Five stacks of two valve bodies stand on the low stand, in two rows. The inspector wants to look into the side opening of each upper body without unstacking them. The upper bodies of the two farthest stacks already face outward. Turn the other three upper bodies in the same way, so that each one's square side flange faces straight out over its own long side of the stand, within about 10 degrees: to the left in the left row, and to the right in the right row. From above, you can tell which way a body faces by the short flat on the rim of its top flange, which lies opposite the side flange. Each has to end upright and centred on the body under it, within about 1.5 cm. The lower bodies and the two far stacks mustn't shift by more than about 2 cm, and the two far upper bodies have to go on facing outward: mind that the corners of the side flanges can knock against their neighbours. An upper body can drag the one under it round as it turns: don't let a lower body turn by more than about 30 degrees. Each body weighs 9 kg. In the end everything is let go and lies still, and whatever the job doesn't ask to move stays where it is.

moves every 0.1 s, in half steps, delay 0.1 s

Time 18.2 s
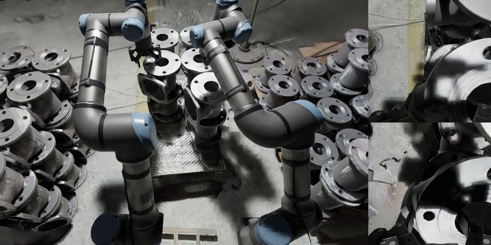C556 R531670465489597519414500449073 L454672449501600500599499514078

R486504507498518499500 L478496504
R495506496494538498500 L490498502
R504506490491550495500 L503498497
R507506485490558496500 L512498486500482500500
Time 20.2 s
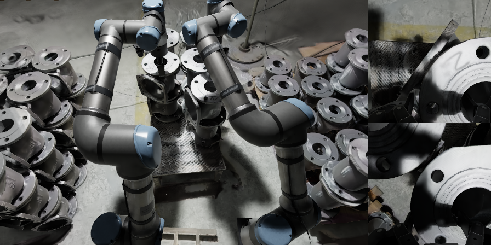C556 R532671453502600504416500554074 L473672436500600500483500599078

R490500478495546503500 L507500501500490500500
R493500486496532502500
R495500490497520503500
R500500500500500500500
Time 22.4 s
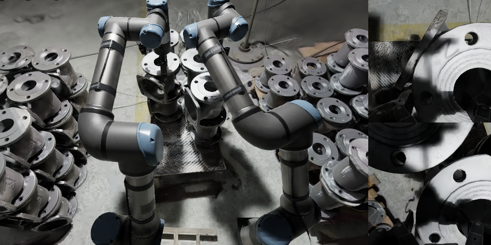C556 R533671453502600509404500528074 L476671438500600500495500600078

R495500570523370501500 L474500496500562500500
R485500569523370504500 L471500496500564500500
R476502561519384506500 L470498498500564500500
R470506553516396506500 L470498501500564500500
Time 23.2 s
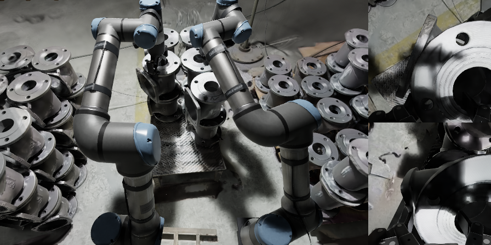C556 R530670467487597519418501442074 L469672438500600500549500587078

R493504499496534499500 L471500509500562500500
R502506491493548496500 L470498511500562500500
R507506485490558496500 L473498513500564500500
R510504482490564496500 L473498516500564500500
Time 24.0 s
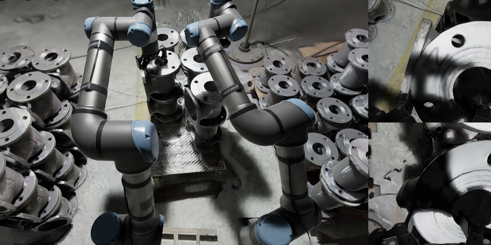C556 R531670465496598517403500476074 L462671440500600500585500553078

R511504469489568498500 L479502524500564500500
R509502468489568501500 L479502527500564500500
R506502468489568501500 L482502527500562500500
R505502467490568502500 L484502528500562500500
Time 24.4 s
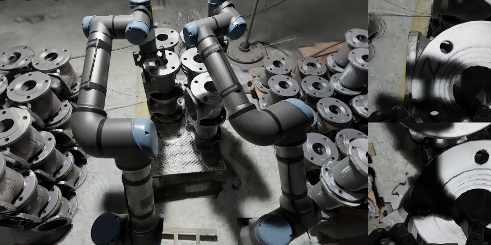C556 R532671461501599513400500504074 L460671443500600500596500529078

R503502466490568502500 L488504524500552500500
R500504466490568502500 L490504521500542500500
R499502465489568504500 L494504513500528500500
R496502465488568505500 L495504509500516500500
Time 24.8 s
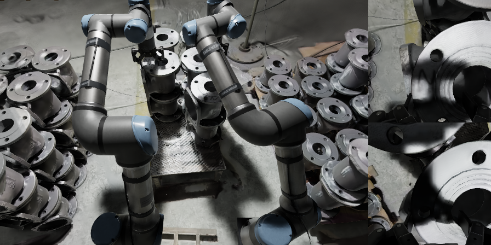C556 R533671457503600509405500531074 L458671446500600500600500507078

R500500500500500500500 L500500500500500500500
R500500500500500500500 L500500500500500500500
R500500506501492498500
R500500506501492498500
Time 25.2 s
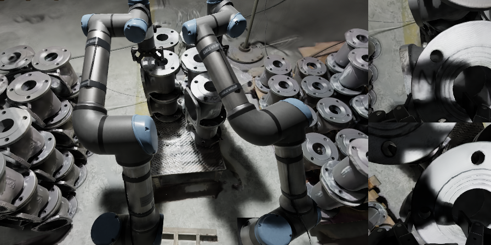C556 R533671456503600507407500538074 L458671446500600500600500503078

hold
hold
hold
hold
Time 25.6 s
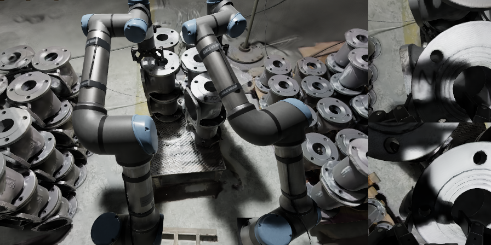C556 R533670456504600507407501536074 L458671446500600500600500503078

hold
R499504492 L500500500500500500510
R499504483 L500498500500500500510
R503504481502486501500 L497480503500500500510
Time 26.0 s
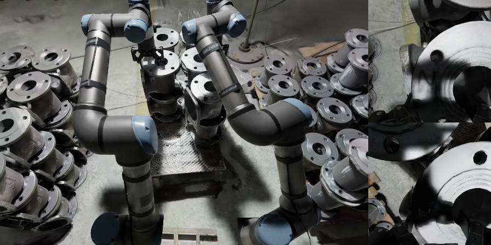C556 R533671456504600507407501536074 L458671446500600500600500503078

R506502481504472501500 L493462508500500500510
R506500500509446502500 L479430482500500500505
R504500520511424502500 L467406456
R501500533511424499500 L448406413
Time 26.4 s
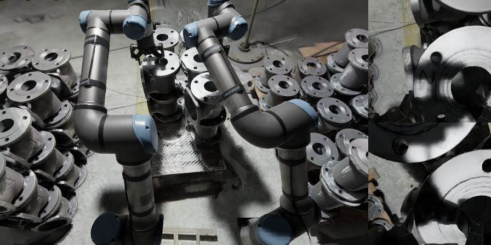C556 R534671455503600509403500525074 L457667446500600501600500503087

R496500539510430501500 L435412380503500500500
R490498536507454501500 L424430352510502501500
R487500534503476500500 L417452336517502502500
R489502519500504500500 L412472329526504501500
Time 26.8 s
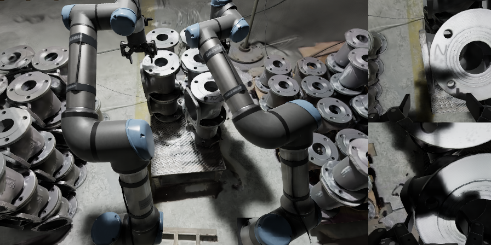C556 R533671460499599514400500495074 L449655431500600503600500503087

R493502508496526502500 L411486325533504502500
R498504493493544502500 L409498324538504501500
R500504484492554501500 L408508322541504501500
R498504477490560502500 L406516324544506501500
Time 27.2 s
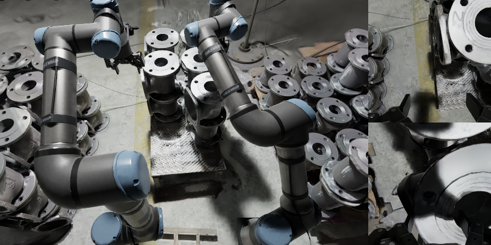C556 R533671461500599513400499504074 L440653413500599514600499501087

R499504473490564502500 L405524325544506501500
R496502470490566502500 L407532327544506501500
R496502468489566504500 L407538330541504501500
R495502466489566504500 L412546342537504503500
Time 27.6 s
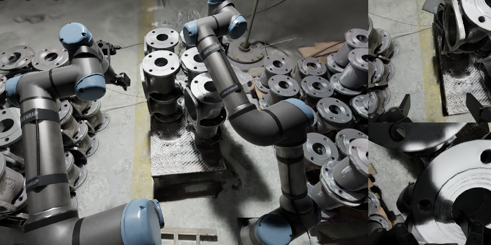C556 R533671458502600509404499529074 L428654392501595532600499499087

R495502466488566505500 L417552354531504503500
R492502472490558505500 L434548387524502502500
R491502477492548503500 L450542417517502502500
R493502483495534503500 L468530448510500501500
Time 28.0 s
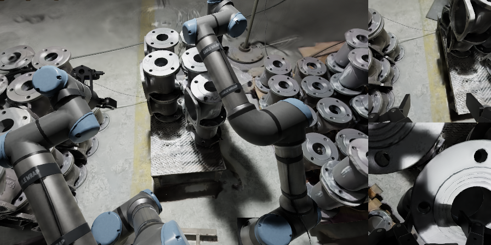C556 R533671454502600504416500555075 L417660372501589546600500497087

R495502488496522502500 L481520470
R495502493497512503500 L489510485
R497502495499506502500 L494506492
R498502496 L495504496
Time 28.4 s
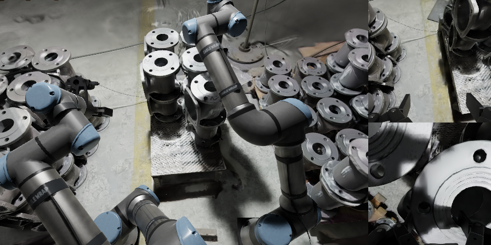C556 R532671453502600503421500561074 L415662369501588548600500497087

R497502497 L498502499
R497502497
hold
hold
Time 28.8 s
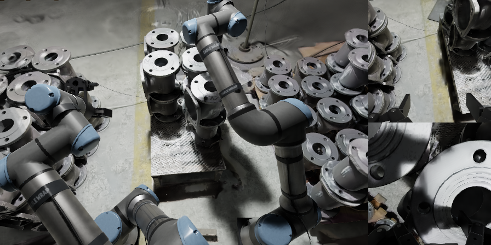C556 R532671453502600503422500562074 L415663369501588548600500498087

hold
hold
hold
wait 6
R498502499499502502513
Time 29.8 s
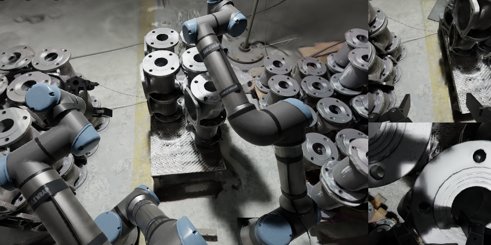C556 R532671453502600503422500562074 L415663369501588548600500498087

R498500499499502502513
R498486487499502502513
R497470476500500500513
R497436452500496500500
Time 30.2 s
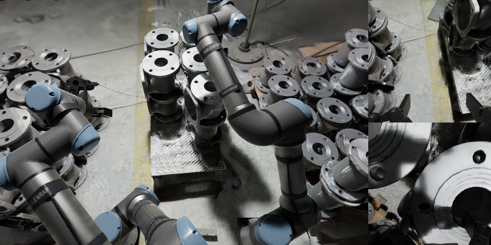C556 R532671453501600502422500563086 L415663369501588548600500498087

R496406428500490500500
R483394398499480502485
R470394376499472502485
R445422362497466503485
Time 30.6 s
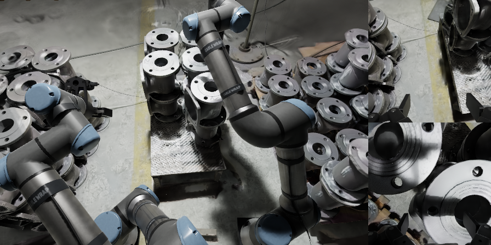C556 R531660444501600502419500559087 L415662369501588548600500498087

R424454352496462502490
R413490359496464502500
R409514366496466502500
R426524393499474502500
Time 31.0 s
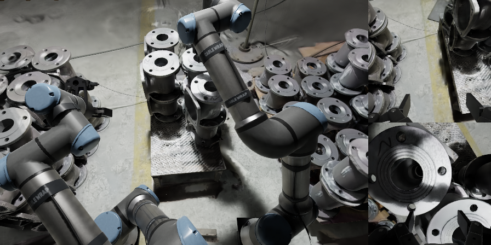C556 R523655429500600501412500547072 L415663369501588548600500498087

R444528418499482502500
R466520447499488502500
R479514469500494500500
R490506484
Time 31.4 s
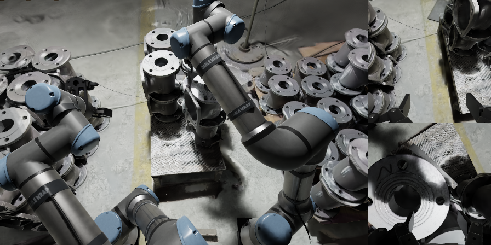C556 R516658418500600500408500540072 L415663369501588548600500498087

R494502492
R497500495
hold
hold
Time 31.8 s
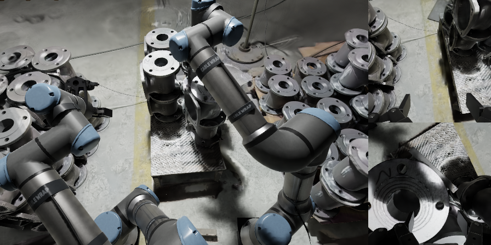C556 R515659417500600500408500539072 L415663369501588548600500498087

hold
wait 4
R500506500
R501512498
R500528497
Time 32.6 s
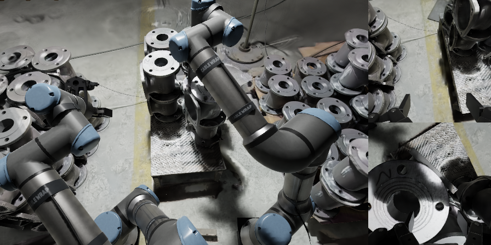C556 R515659416500600500408500539072 L415663369501588548600500498087

R501540496499498502500
R500554497
R500562497
R503560500
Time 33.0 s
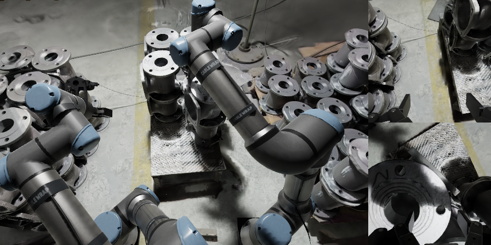C556 R515663416500600500408500538072 L415663369501588548600500498087

R504554501
R510540506
R515526513500496500500
R515514510500484500500
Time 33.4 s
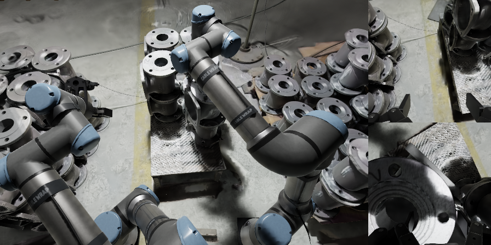C556 R515670416500600500407500538072 L415663369501588548600500498087

R510508506500472500500
R504504498500458500500
R499504492500448500500
R497502485500442500500
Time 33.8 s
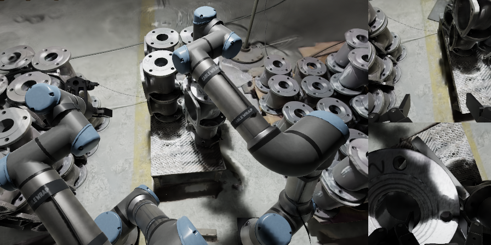C556 R516670417499600500404499528072 L415663369501588548600500498087

R494502479500438500500
R494500474500436500500
R494500474500434500500
R494500471500434500500
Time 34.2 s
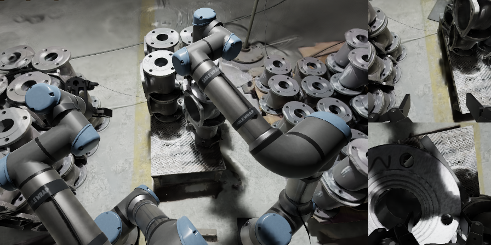C556 R516671414499600500400499501073 L415663369501588548600500498087

R495500469500434500500
R496500468500434500500
R498500469500434500500
R501500469500434500500
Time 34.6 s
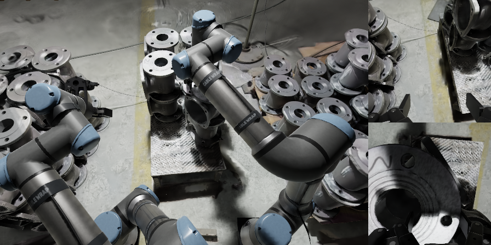C556 R515671411499600499403499477073 L415663369501588548600500498087

R501500469500434500500
R503500469500434500500
R506500468500434500500
R500500500500500500500
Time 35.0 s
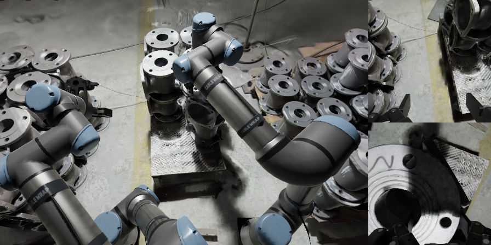C556 R515671408500600499412499453073 L415663369501588548600500498087

R500500500500500500500
R499500504500510500500
R499500504500508500500
R499502504
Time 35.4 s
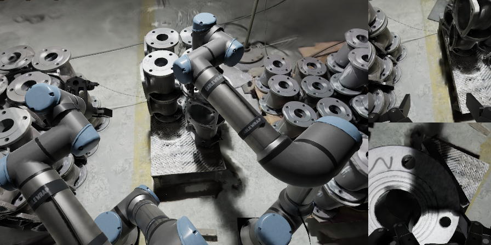C556 R515670407500600499413499451072 L415663369501588548600500498087

R500502503
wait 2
R502502501500496500500
R503504500500492500500
R504504493501478498500
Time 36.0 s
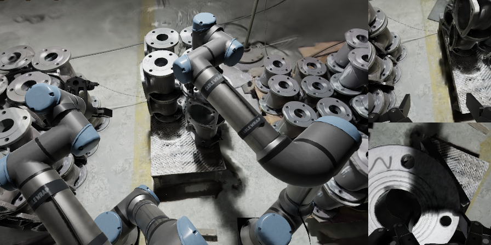C556 R515670407500600499413499451072 L415663369501588548600500498087

R506504487501464498500
R509502481501452498500
R510502477501444498500
R511502472500440500500
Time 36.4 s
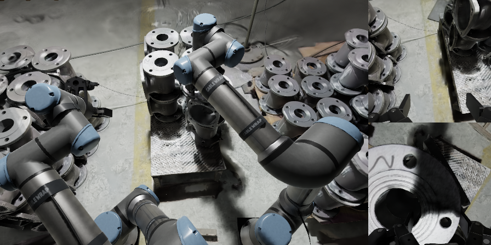C556 R516671406500600500421500439073 L415663369501588548600500498087

R500500500500500500500
R500500500500500500500
R496500505500512500500
R496500505500510500500
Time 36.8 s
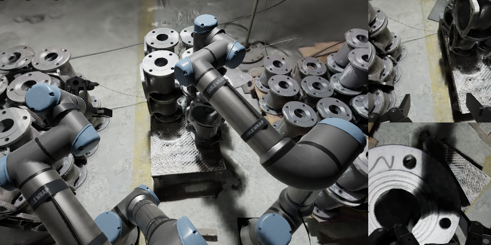C556 R517671405500600500424500435073 L415663369501588548600500498087

R497500503
hold
hold
hold
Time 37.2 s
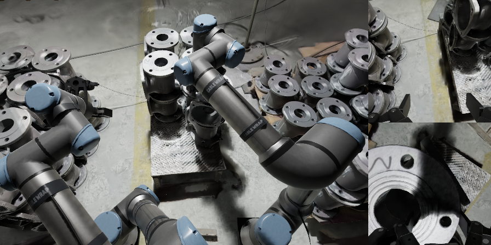C556 R516671406500600499422500437072 L415663369501588548600500498087

R501498493
R505498485
R511498472502486501500
R517498459502472501500
R528496453502444501500
R536498452502420501500
R538498462502412501500
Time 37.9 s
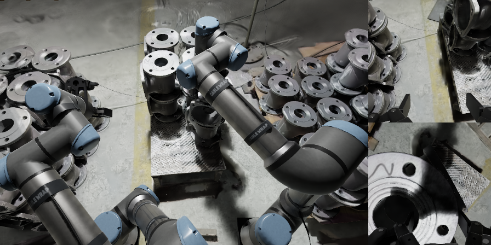C556 R518671402500600500429500429072 L415663369501588548600500498087

R538498472500412500500
R523498488500432500500
R509498502500452500500
R502498504500458500500
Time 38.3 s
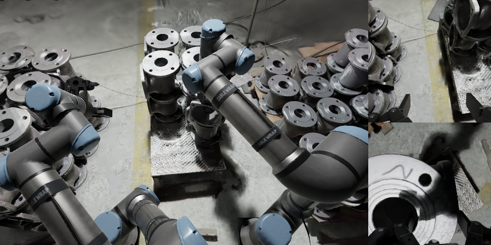C556 R523671399500600500460500408072 L415663369501588548600500498087

R503498503500458500500
R506500500500452500500
R512500495500446500500
R517500493500440500500
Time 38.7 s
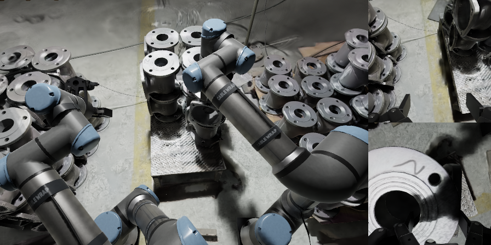C556 R523671399500600500477500403073 L415663369501588548600500498087

R522500493500438500500
R525498490500436500500
R528498489500436500500
R529498491500434500500
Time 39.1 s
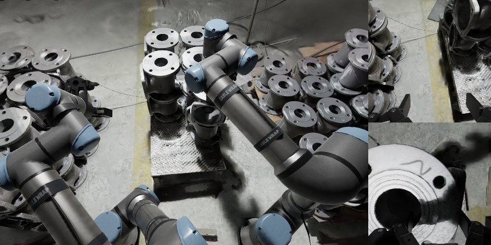C556 R525671398500600500499500400073 L415663369501588548600500498087

R531498492500434500500
R532498496500434500500
R534498498500434500500
R534500500500434500500
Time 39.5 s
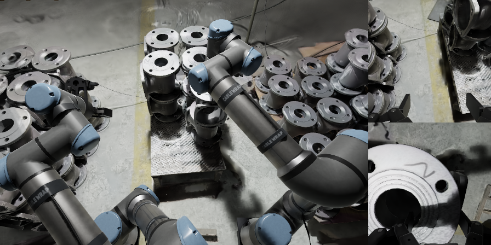C556 R528671398500600500526500403073 L415663369501588548600500498087

R533500502500436500500
R500500500500500500500
hold
R497500500500508500500
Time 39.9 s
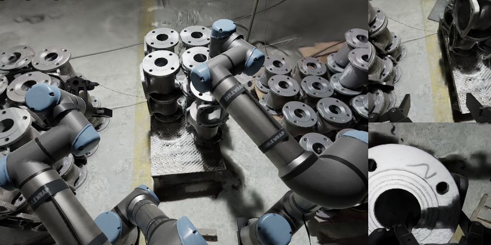C556 R530671398500600499537499407073 L415663369501588548600500498087

R496500499500510500500
R496500499
R496500499
hold
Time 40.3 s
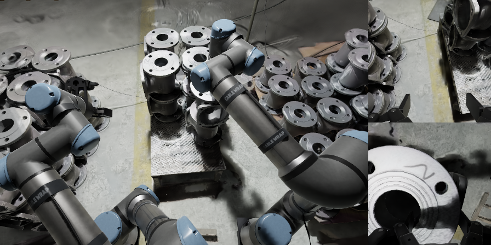C556 R530671398500600499534499406072 L415663369501588548600500498087

hold
hold
hold
hold
